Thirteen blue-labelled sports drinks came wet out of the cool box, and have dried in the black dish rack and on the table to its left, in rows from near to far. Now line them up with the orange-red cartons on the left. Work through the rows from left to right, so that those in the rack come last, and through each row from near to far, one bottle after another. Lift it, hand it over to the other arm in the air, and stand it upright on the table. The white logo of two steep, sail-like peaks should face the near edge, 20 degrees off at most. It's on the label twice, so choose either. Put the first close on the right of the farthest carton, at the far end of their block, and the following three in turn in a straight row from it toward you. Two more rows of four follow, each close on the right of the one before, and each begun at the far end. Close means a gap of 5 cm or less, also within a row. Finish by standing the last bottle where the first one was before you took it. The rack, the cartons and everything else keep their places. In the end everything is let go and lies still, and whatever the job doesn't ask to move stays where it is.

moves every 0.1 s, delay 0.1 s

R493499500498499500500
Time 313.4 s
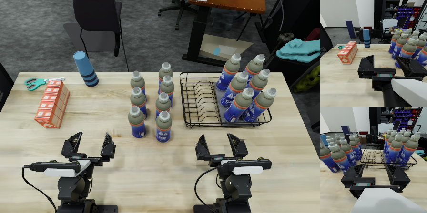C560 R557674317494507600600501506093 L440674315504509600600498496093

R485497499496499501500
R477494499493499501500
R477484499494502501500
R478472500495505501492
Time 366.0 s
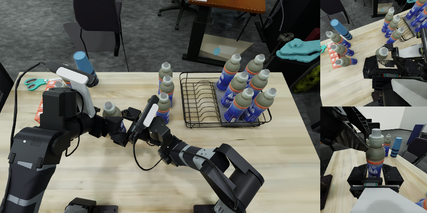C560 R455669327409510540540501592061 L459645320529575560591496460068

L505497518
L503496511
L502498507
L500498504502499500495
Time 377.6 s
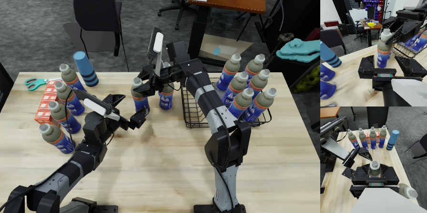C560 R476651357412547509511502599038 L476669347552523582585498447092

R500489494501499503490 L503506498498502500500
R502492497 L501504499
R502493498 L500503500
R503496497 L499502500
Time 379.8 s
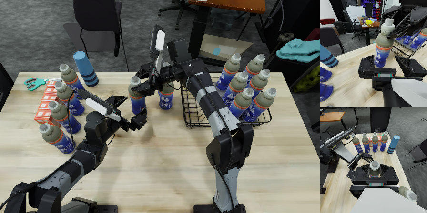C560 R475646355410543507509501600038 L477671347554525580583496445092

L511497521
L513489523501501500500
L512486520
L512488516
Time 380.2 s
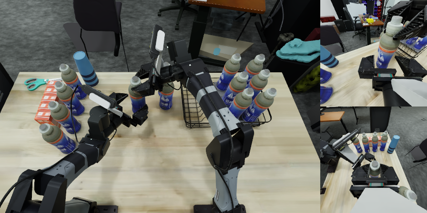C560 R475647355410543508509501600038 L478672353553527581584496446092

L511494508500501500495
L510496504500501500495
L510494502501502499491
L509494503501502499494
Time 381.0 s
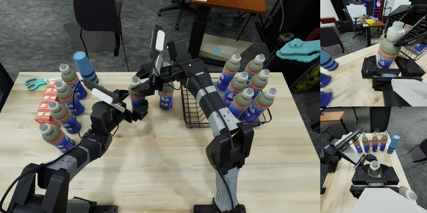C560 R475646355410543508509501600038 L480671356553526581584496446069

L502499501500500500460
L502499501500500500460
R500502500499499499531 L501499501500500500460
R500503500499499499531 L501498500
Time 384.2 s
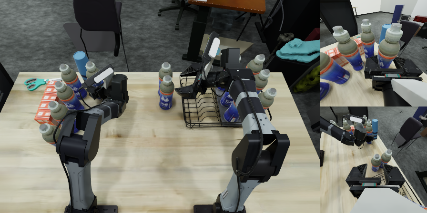C560 R520655365418546533536498593068 L425687388430528566568500573062

R506527506493506494500 L481485497507490500490
R504526506494505494500 L481487497506490501490
R503527506494505494500 L481488497506491501490
R503528505493504494500 L481485497506491501490
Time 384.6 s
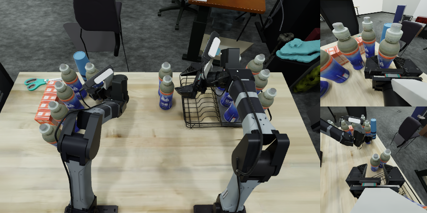C560 R520655366419546535539497592068 L424688388428528564566499575062

R503529503493504494500 L482482497506492501490
R504528503493504495500 L482482496506492501490
R504529503493504495500 L482482496506492501490
R504529502492504495500 L482482496506492501490
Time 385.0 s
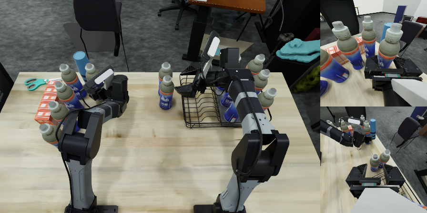C560 R520655367419546536539497592068 L424689388428527564566499575061

R504529501492503494500 L482482496506492501490
R504526502493503495500 L484483497505493501490
R503522502495502496500 L490486498504495500490
R503518502496501497500 L497490499503498500490
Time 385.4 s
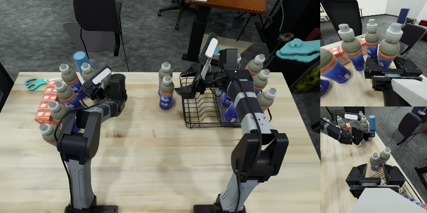C560 R520658366421550536541499591068 L420687387424525560561498579061

R501513502497501499500 L501493500
R500506501 L502495500
L503496500
R499498500 L503496500
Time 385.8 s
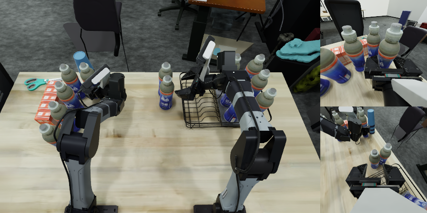C560 R521663367423553535542501591068 L419685387423523559560496580061

R499498501 L502496500
R499498500 L502496500
R499498500 L502497500
L502497500
L502497500
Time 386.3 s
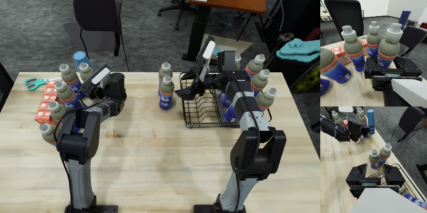C560 R521663367423553535542501591068 L419685387423523559560496580061

L501497500
L501497500
L500497500
L500497499
L500498499
hold
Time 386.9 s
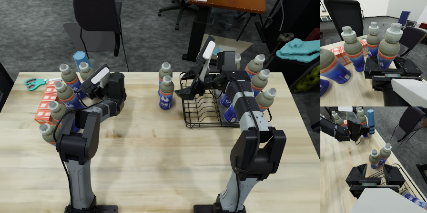C560 R521663367423553535542501591068 L419684388423523560560495580061

L500502499
L500503499
L500503499
R488501506 L500508499
R475503512 L500513499498500500490
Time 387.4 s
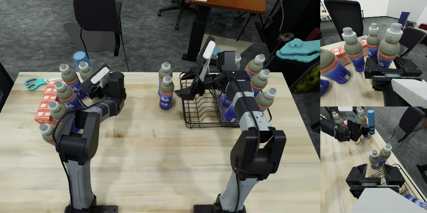C560 R520662367422552535542501591068 L419684388423523560560495580061

R468506515 L500517499497499499490
R470509518498501499500 L499522499496499499490
R480505520499503498500 L499523499497499499490
R487498520501504498500 L500523500
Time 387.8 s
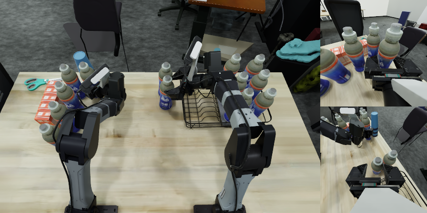C560 R509666369420551531538503592068 L419684387423524559560495580061

R495493517502504498500 L500524500497499499490
R501492514503504498500 L500524500496499500490
R504493513503504497495 L500524499496500500532
R504494512503504497495 L500525499495500500532
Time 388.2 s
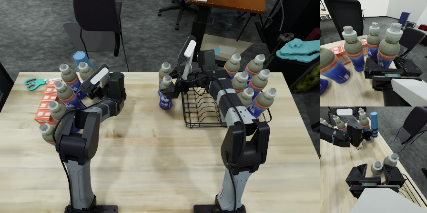C560 R505666370420552531539504592067 L419684387423523560560493580064

R504494511503503498492 L499526499495500500524
R503494511503503498494 L501529499493500500500
R502495509503502498460 L509527494493501500500
R502498506502501499460 L517525488493501500500
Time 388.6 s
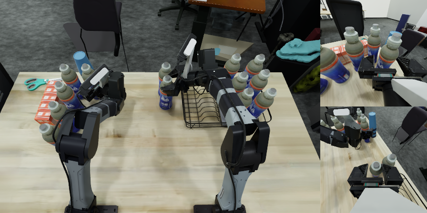C560 R506665372422552534541502591050 L419683387422522559559491581092

R501500503500501499461 L526522481493502500500
R500500502501500499463 L535518475494503500500
R500486501501500499463 L536514472495505501500
R500473500502499499463 L534514472496507502500
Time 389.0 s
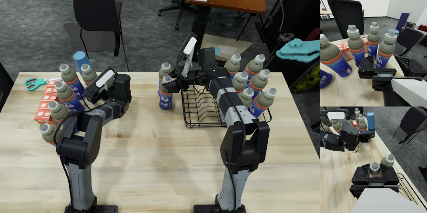C560 R506665373422553535542502591038 L427682383423523560560492580092

R500459500 L532513472495510503500
R498446499505499502490 L532513473494514504500
R488437500508499504490 L532510474494519507500
R479431499510499506490 L533510477493523509500
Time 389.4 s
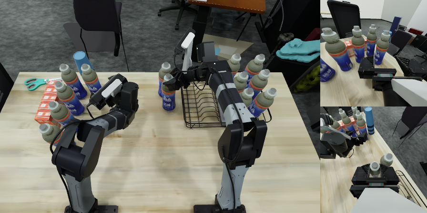C560 R508662374427559533545505589038 L437676374429518568567485573092

R466443497509500507490 L535513480490526511500
R457459494506501507490 L537515482489529512500
R454471492503503507490 L539514484491530512500
R456475492503504506490 L541513484492531512500
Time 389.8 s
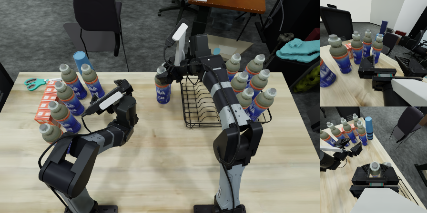C560 R498654376427557539546499589038 L444670366444511582580485557092

R461480490501506506490 L544514484492531512500
R464482489500507505490 L545513484493532512500
R465478489501508505490 L546512484495532510500
R467472489502508505490 L545513484496531510500
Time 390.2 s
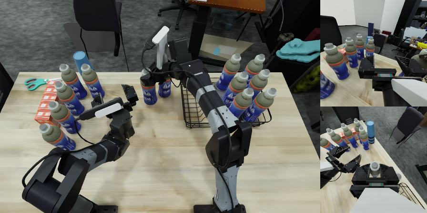C560 R483655375429557542551500586038 L453664360465505594593488535092

R478472491503506505490 L538519490495525509500
R483472492503506505490 L536522494494523509500
R486471495504505505490 L534524496494521509500
R487471496504505505490 L532522496494520508500
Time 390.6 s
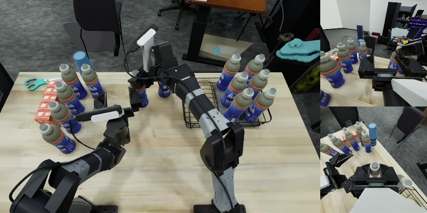C560 R474655372431557545555501583038 L461659356484500599598490516092

R486471495504504505490 L529523497494518507500
R486470495505503506490 L524526501494515507500
R484469493505501506490 L522529506493513507500
R481468490505499506490 L521530509493512506500
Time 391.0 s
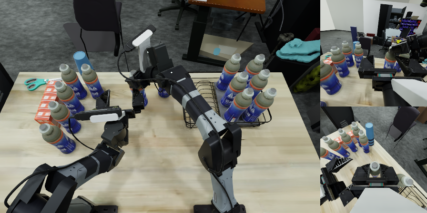C560 R473656373436558550561500579038 L464657355494498600599491506091

R479468487504498507490 L521531511493511506500
R476467486504497507490 L522531513493511506500
R473465484505495508490 L522529514493511506500
R472461482505494509490 L523526513493511505500
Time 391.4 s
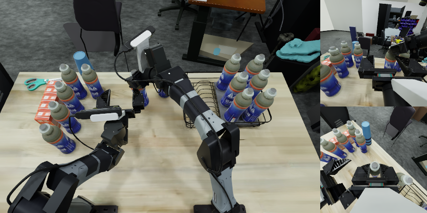C560 R473658375440560553566498575038 L464659356495499600600492505091

R472458481505492510490 L524523511494511505500
R472457479505491510490 L524522510494511505500
R472458479505491510490 L524522509494511505500
R472458479505491510490 L524523509494511505500
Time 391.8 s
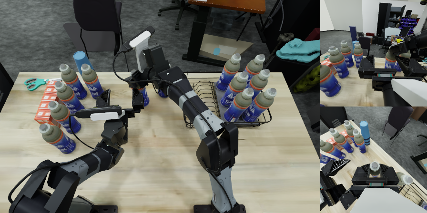C560 R473658376442560555567497574038 L464659357495499600600493505091

R472459479505490510490 L524523509494511505500
R472460477504490510490 L522523508494511505500
R473464476503489509490 L522524506494510505500
R477469478502490508490 L519522504494509504500
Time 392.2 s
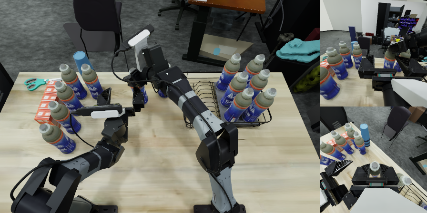C560 R469656374439558554565498576038 L466660359498501600600494502091

R502475495503497505490 L508511500497504502500
R525480514504505502490 L507505499499504500500
R524481513504505501490 L507505498499503500500
R519484510504505500490 L502505498
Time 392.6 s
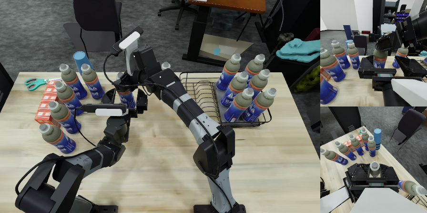C560 R461652367430554547557503582038 L469664360504503600600497496092

R513493509503504499490 L496503499
R508503508501504498490 L492502499499496499500
R505511509500503497490 L492502499499496499500
R504513508499503497490 L492501500500496499500
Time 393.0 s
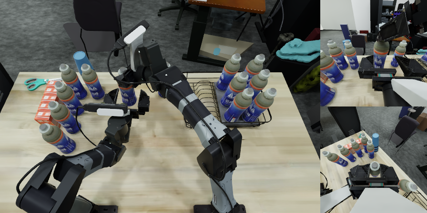C560 R463645367429551549558501581038 L471664360507504600600497493092

R504513508499503497490 L493500499500497499500
R503512507499503498490 L495500499
R502512506 L496500499
R500512504 L497500499
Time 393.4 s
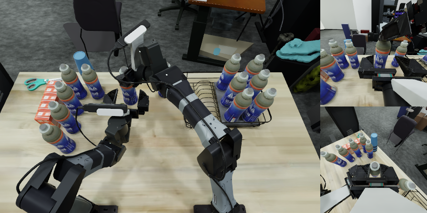C560 R465645369431551551560500580038 L470665360505505600600497495092

R499512502
R498512501
R498512501
R499512500
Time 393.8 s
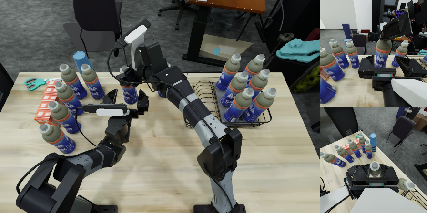C560 R465645369431551552561500580038 L470665359504505600600497496092

R499512500
R499511500
R499510499 L500498500
R499508499
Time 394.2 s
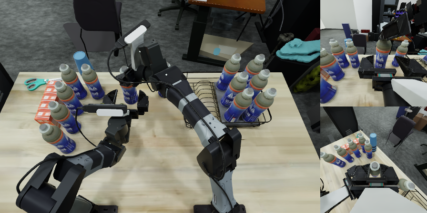C560 R465646370432551552561500580038 L470665359504505600600497496092

R500506499 L500498500
R500503499
hold
hold
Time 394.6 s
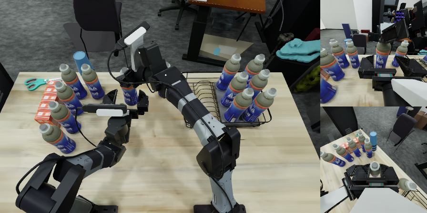C560 R465648370432552552561500580038 L470665359504505600600497496092

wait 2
L500500510500499500500
L500501521501497500500
L501501528501496500500
L499501531501496500500
L497497527501496499500
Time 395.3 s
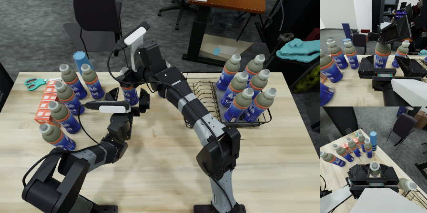C560 R465648370432552552561500580038 L471666363504506600600497497092

L496496524501496499500
L497498517501497499495
L497501512500498500495
L497502510500498500492
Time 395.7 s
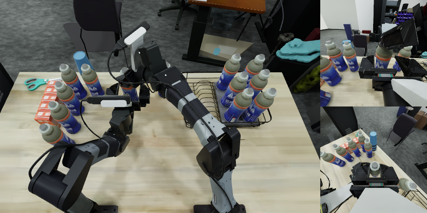C560 R465648370432552552561500580038 L471665368502504600600496499089

L497501510500498500494
L498501510500498500491
L498500509500498500493
L498501507500499500460
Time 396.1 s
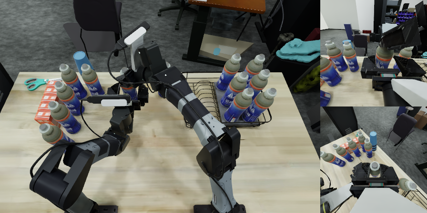C560 R465648370432552552561500579038 L470665369500504600600496500077

L499501504500500500460
L503500503500501500460
R498499498 L502501502500501500460
R498501497499498500531 L501500501500501500460
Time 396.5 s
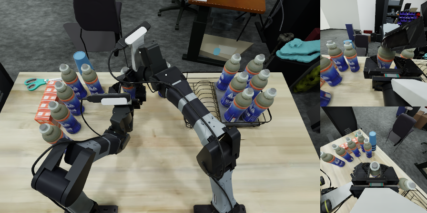C560 R466648370433552552561500579038 L469665370499504600600496501065

R498503497499498499531
R505500491499499499526 L491500501501497500490
R515499487 L482485500506495498490
R527499482499502498500 L470478500508491497490
